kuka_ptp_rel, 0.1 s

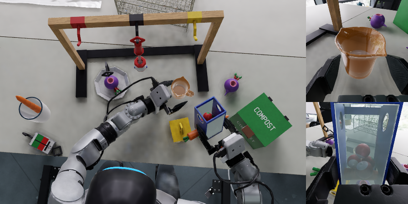R joints 27 -51 -24 -34 55 7 30, 241 -183 151, 80 58 -13, 58 -81 -3, 60. L joints -50 11 -47 36 -32 -1 -13, 353 -101 27, 53 -81 -25, -83 -55 1, 71. Camera 86 -43 927, 24 2 -97, 10 -100 0

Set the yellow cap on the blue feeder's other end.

R: GRIP(18.9)
L: PTP_REL {A1 1.83, A2 3.24, A3 0.05, A4 -6.34, A5 -0.86, A6 2.39, A7 1.04}
L: GRIP(72.0)
